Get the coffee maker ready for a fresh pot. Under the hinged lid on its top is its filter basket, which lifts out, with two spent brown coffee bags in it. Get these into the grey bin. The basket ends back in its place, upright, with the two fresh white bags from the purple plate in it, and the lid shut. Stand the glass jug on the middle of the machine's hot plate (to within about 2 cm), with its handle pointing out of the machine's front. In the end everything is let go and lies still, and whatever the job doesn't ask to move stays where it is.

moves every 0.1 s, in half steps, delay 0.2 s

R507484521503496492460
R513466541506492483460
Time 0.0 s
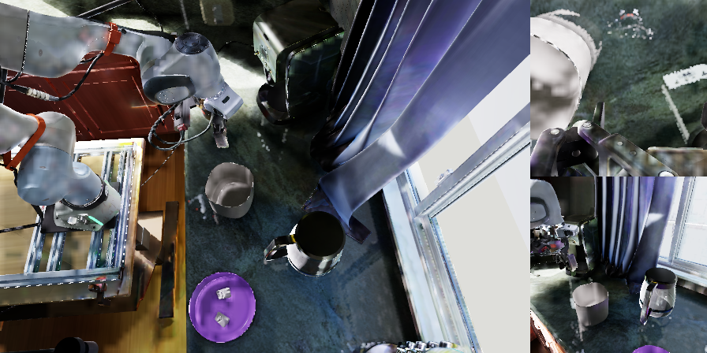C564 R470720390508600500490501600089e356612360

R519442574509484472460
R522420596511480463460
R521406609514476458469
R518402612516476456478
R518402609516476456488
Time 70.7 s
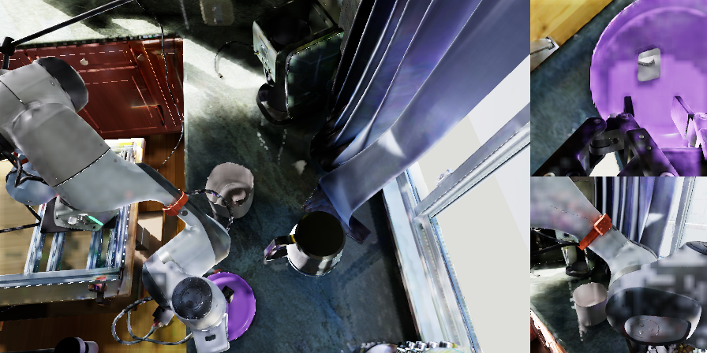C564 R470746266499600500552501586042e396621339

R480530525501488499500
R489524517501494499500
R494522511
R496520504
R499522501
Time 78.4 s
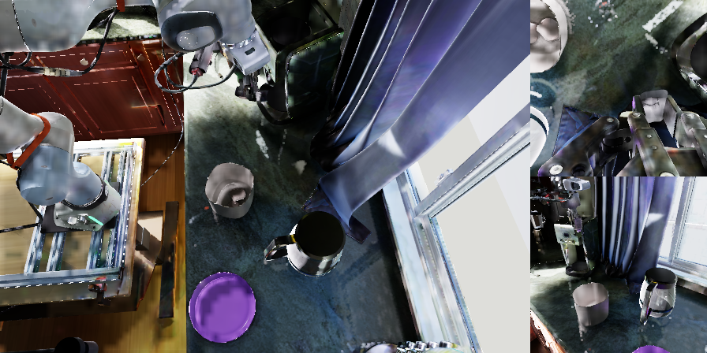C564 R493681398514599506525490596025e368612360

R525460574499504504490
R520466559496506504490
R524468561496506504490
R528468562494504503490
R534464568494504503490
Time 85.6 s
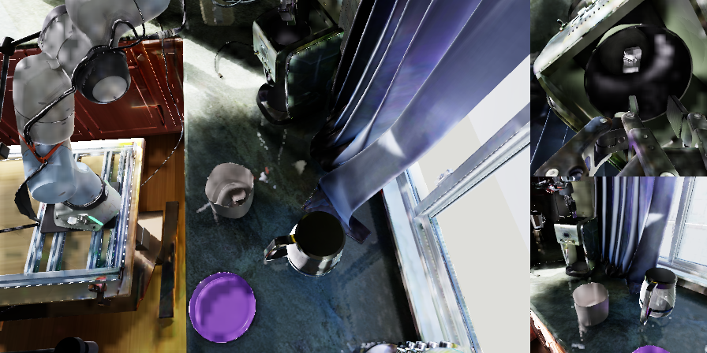C564 R519668454520597510519486597034e409632382

R513400501492472452500
R514402503490470450500
R516402501490470450500
R517402503490470450500
R520404503492472452500
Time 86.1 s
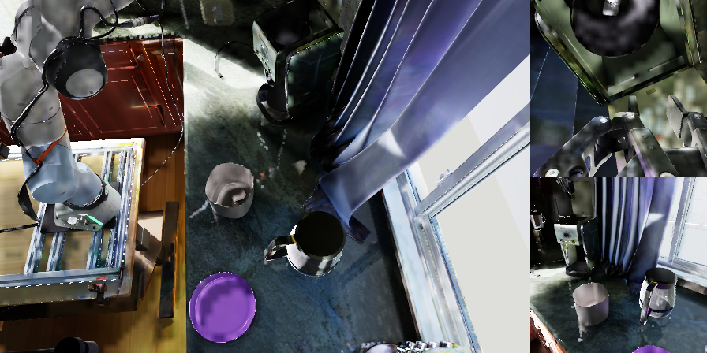C564 R523642457546587518496482598034e400625378

R523404503492472452500
R525404503492472452500
R538404510490472450500
R548406517490472450500
R562428526492476458500
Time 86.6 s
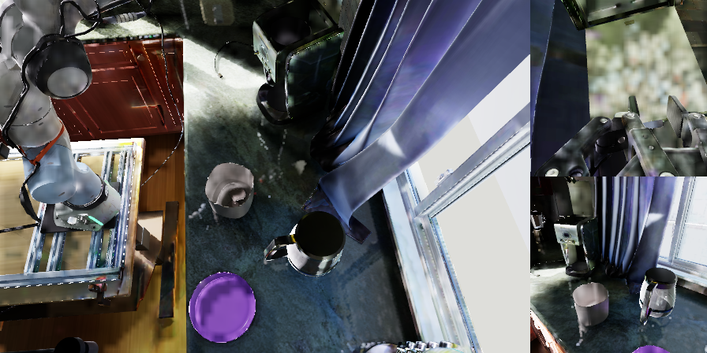C564 R529621460567569528474487596034e396622376

R576448534492480463500
R585464540494482469500
R590500543494486477500
R592528544496492484500
R587542543497494489500
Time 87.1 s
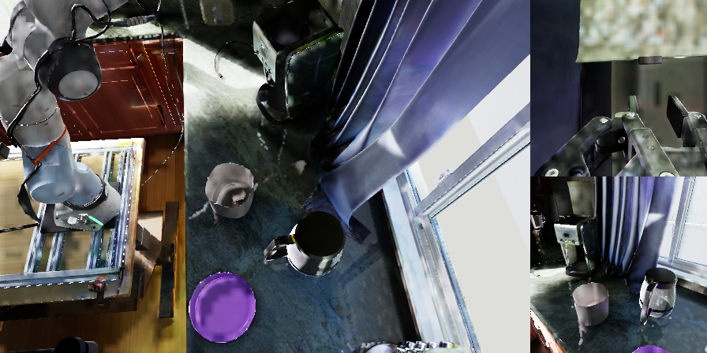C564 R539610463576554535460496592034e401625377

R559558537497496492500
R531570528497496492500
R510560518497498492500
R497538506497500494500
R493518493
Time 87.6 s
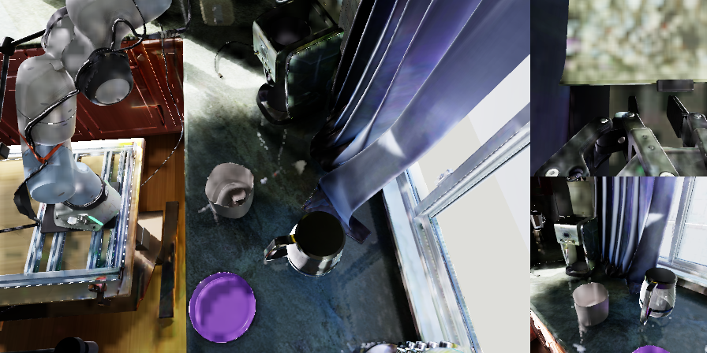C564 R550619468577552537458497591034e410633382

R466508474
R441504460
R415508449493502501500
R397514442491502506500
R394518444491502508500
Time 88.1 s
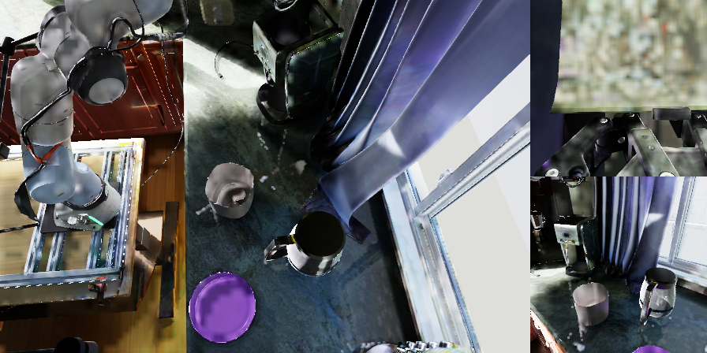C564 R549623469578550539457497590034e407630380

R390530446491502511500
R389542447491500514500
R387550446491500514500
R410546457491500511500
R413554457489498511500
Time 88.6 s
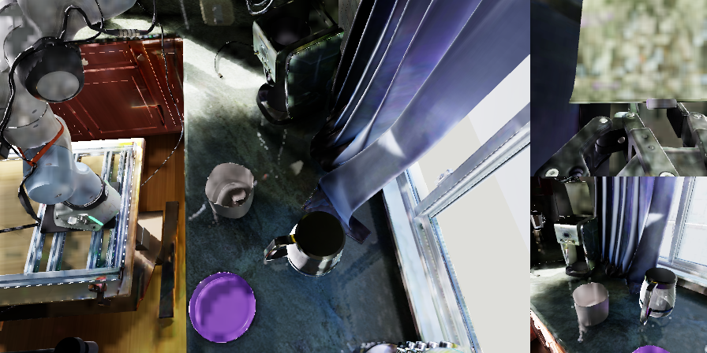C564 R535623461576554537458498591034e393620372

R413564460489498511500
R407574457487498513500
R424560466489498511500
R427566466489498511500
R429574466489498511500
